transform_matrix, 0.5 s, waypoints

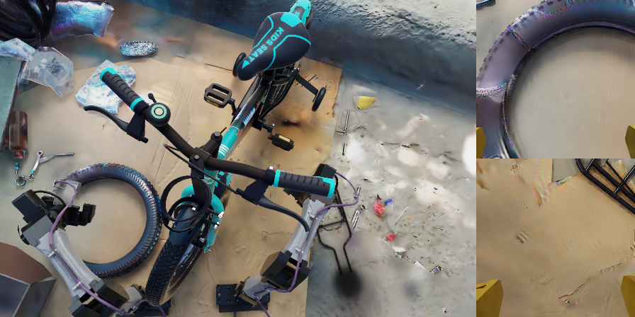R 331 -378 161, 12 -5 -99, -68 -73 -4, 78. L 317 383 186, 44 -7 -90, -21 -98 -3, 93. Camera 156 -3 1309, 27 -13 -95, -3 -99 13
right matrix: 0.724 -0.680 0.117 0.331 -0.679 -0.732 -0.055 -0.378 0.123 -0.040 -0.992 0.161; gripper: 0.078
left matrix: 0.874 -0.209 0.440 0.317 -0.200 -0.977 -0.068 0.383 0.444 -0.028 -0.896 0.186; gripper: 0.093

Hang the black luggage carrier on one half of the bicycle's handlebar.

right matrix: 0.196 -0.980 0.020 0.365 -0.973 -0.197 -0.121 -0.509 0.122 0.004 -0.992 0.057; gripper: 0.077
left matrix: 0.644 -0.461 0.610 0.353 -0.497 -0.859 -0.124 0.495 0.581 -0.223 -0.782 0.093
